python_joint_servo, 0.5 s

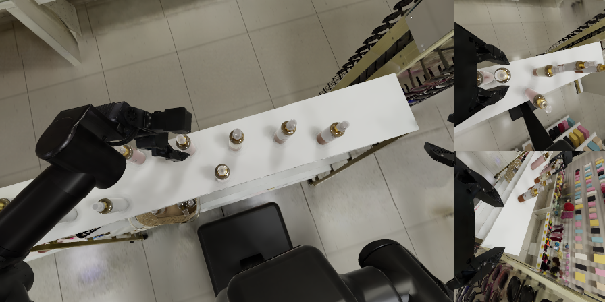R joints 42 -37 -80 -118 -26 43 82, 261 -552 122, 71 39 -58, 47 -88 -2, 103. L joints 70 129 81 -112 41 38 -68, 420 99 98, -11 -39 -91, -96 29 -1, 60. Camera 242 31 794, 17 -5 -98, -29 -96 0
right.servo_j([0.725, -0.640, -1.388, -2.062, -0.450, 0.754, 1.438])
right.gripper.move(0.103)
left.servo_j([1.228, 2.245, 1.420, -1.957, 0.716, 0.659, -1.183])
left.gripper.move(0.060)

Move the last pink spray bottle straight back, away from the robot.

left.servo_j([1.176, 2.228, 1.439, -1.919, 0.714, 0.646, -1.282])
left.gripper.move(0.061)
